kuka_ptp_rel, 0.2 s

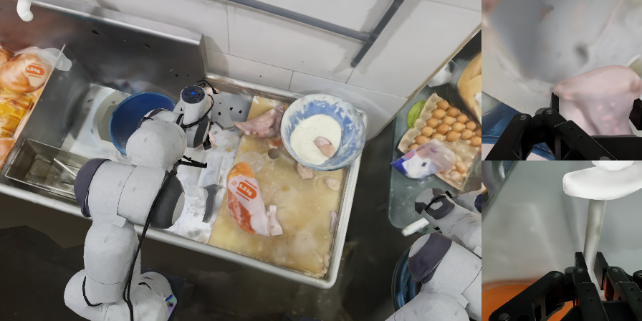R joints -21 48 -9 -108 8 169 13, 576 -653 195, 17 -19 -97, 74 67 0, 15. L joints -5 33 4 -118 -5 150 -122, 584 296 250, 0 0 -100, -83 -56 0, 68. Camera 154 30 1518, 29 8 -95, 27 -96 0

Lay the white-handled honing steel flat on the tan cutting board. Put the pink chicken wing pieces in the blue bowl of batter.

R: PTP_REL {A1 0.06, A2 -0.59, A3 0.03, A4 -0.45, A5 -0.07, A6 -0.11, A7 -0.05}
R: GRIP(0.0)
L: PTP_REL {A1 -0.08, A2 -0.68, A3 0.05, A4 -0.34, A5 -0.01, A6 -0.37, A7 -0.08}
L: GRIP(27.8)
